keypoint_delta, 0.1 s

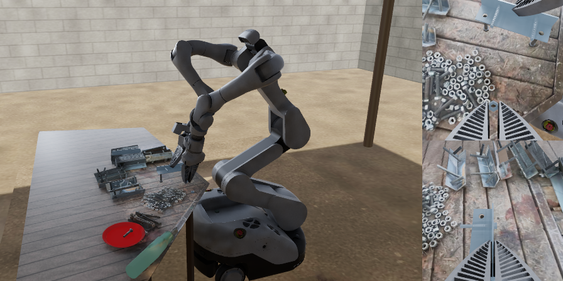R -192 780 1786, -51 84 -20, -36 0 93, 3. L -109 781 1614, -20 95 23, 75 0 66, 14. Base. Camera 854, 0 34 94, 100 0 0

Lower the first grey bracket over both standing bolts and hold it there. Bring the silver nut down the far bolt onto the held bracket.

R501501500498501504501501496 L500500500489500491510500510
